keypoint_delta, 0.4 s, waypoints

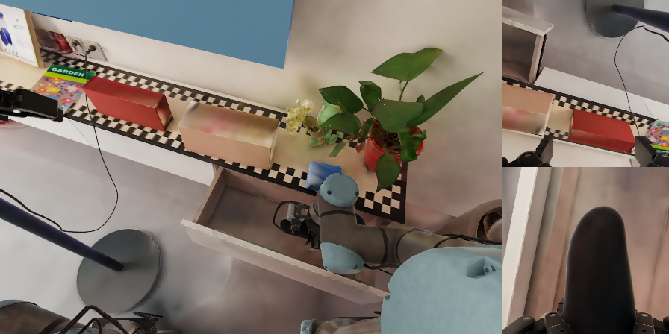R 190 794 241, 0 100 0, 15 0 99, 60. L -376 341 311, -2 87 49, -100 -2 0, 87. Camera 1018, 1 85 52, 100 -1 0

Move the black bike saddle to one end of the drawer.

R523610489518501538484500461
